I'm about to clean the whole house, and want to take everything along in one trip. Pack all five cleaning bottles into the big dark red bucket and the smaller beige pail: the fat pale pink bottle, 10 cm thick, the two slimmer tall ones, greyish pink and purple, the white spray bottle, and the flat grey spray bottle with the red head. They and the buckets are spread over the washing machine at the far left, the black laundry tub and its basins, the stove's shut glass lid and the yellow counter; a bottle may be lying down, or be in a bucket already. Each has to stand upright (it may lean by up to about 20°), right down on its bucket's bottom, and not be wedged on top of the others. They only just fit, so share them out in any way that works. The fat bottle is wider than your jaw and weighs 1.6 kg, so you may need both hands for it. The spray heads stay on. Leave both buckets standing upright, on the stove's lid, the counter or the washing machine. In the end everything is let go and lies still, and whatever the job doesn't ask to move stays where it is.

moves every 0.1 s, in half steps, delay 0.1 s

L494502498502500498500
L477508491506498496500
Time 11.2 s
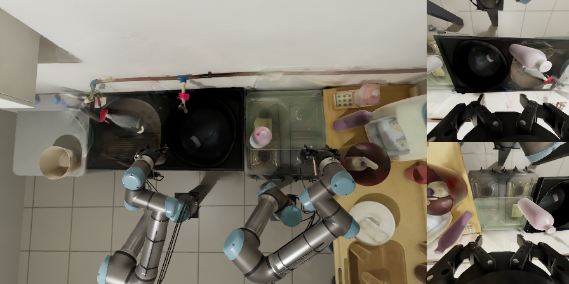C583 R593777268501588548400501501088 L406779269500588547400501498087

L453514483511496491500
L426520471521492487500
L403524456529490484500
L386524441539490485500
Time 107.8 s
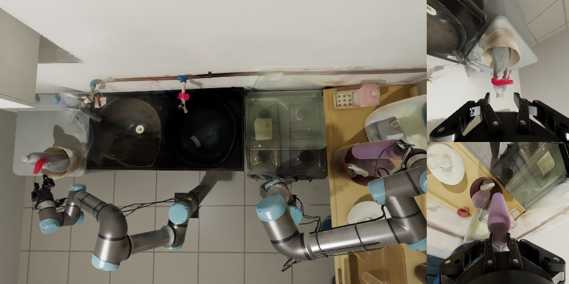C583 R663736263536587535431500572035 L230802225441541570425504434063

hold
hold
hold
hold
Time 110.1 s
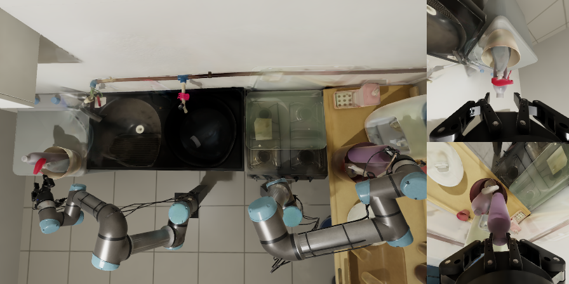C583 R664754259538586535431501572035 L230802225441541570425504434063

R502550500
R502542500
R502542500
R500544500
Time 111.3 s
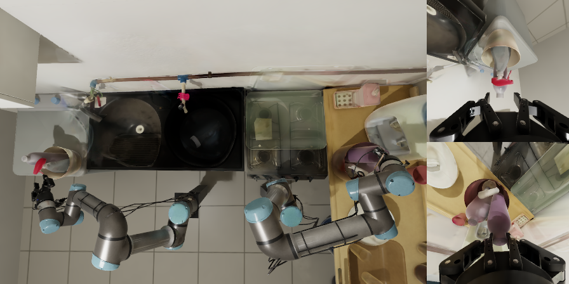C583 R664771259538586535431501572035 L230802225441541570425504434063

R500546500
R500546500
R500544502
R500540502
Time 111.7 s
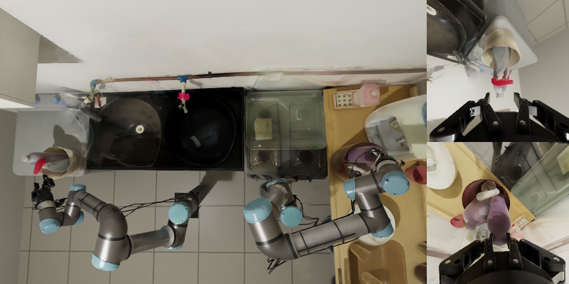C583 R664776259538586535431501572035 L230802225441541570425504434063

R500536502
R500534500
R500530500
R500524500
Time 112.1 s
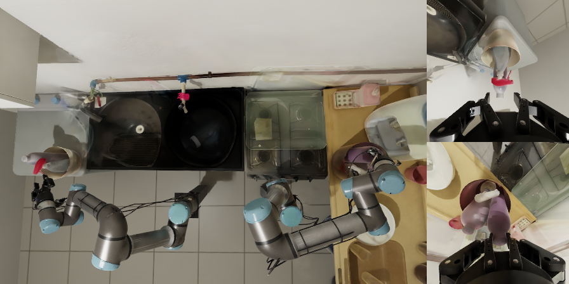C583 R664781259538586535431501572035 L230802225441541570425504434063

R500520500
R500518500
R500518500
R500518502
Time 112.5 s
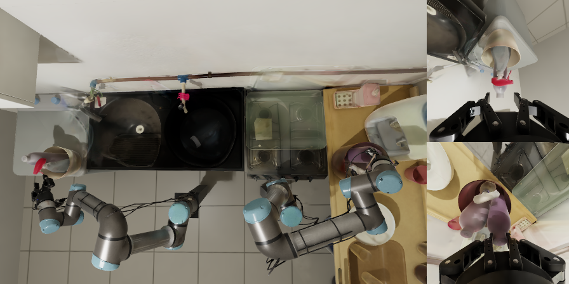C583 R664784259538586535431501572035 L230802225441541570425504434063

R500518502
R500516502
R500514500
R500512500
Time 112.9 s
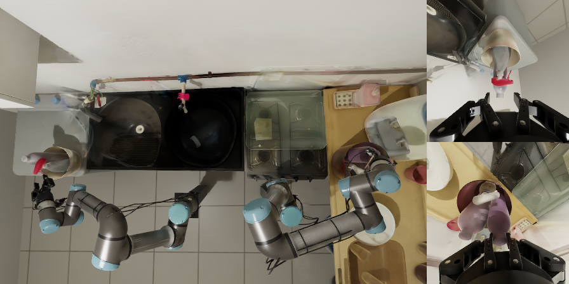C583 R664786259538586535431501572035 L230802225441541570425504434063

R500512500
R500510500
R500508500
R500508500
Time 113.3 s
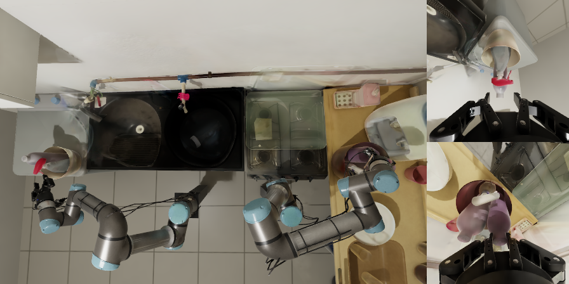C583 R664787259538586535431501572035 L230802225441541570425504434063

R502506500
R502508502
R502508502
R502506502
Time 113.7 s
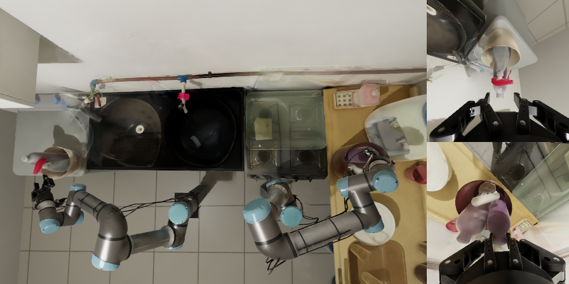C583 R664788259538586535431501572035 L230802225441541570425504434063

R500508500
R500508500
R500508500
R500508500
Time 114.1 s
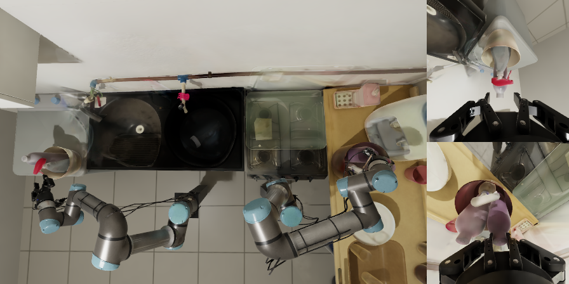C583 R664789259538586535431501572035 L230802225441541570425504434063

R500506500
R500504500
hold
hold
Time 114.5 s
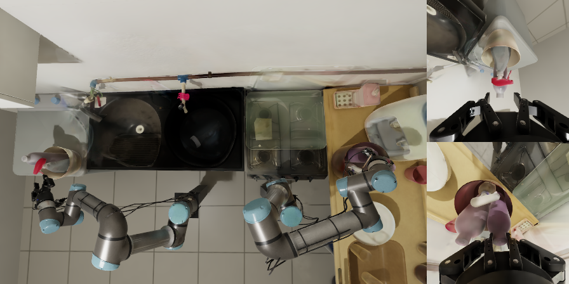C583 R664790259538586535431501572035 L230802225441541570425504434063

hold
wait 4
R500502500500500502521
R500502500500500502521
R500502500500500502521
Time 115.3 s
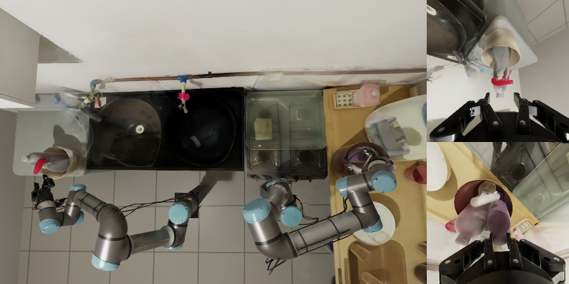C583 R664790259538585535431501572035 L230802225441541570425504434063

R500502500500500502521
R500500500500502500515
hold
hold
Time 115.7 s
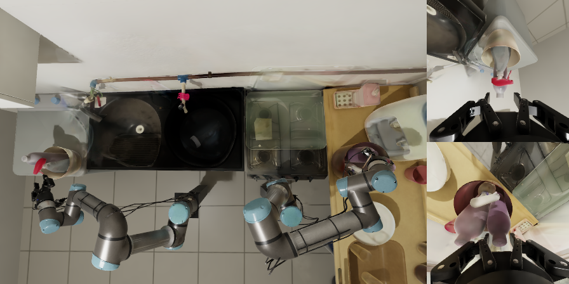C583 R664790259538586535431501572056 L230802225441541570425504434063

hold
hold
hold
hold
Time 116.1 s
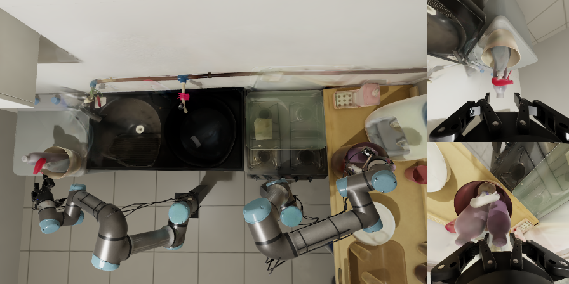C583 R664790259538586535432501573056 L230802225441541570425504434063

hold
R498478498
R496458494
R491418491
R487384487
R487358485500498500506
R485342485500498500506
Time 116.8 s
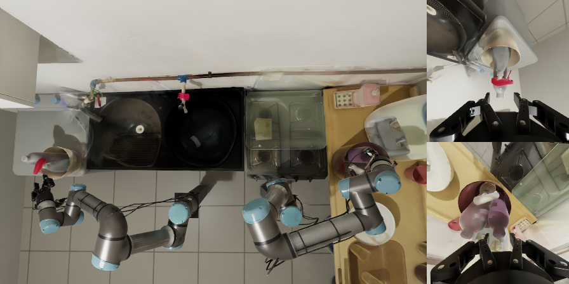C583 R663782258538586535432501573056 L230802225441541570425504434063

R487356485500500500508
R489372487500500500507
R493412490
R496444494
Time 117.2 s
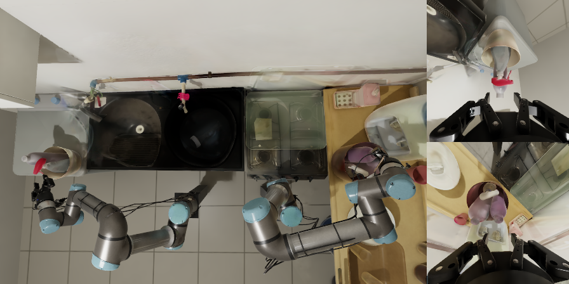C583 R662764256538586535431501573063 L230802225441541570425504434063

R498470496
R500486498
R500494500
hold
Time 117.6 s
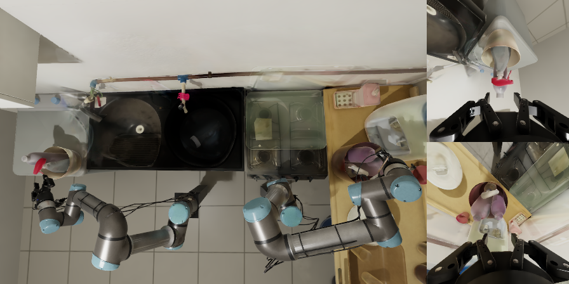C583 R661759256538586535431501573064 L230802225441541570425504434063

hold
hold
hold
hold
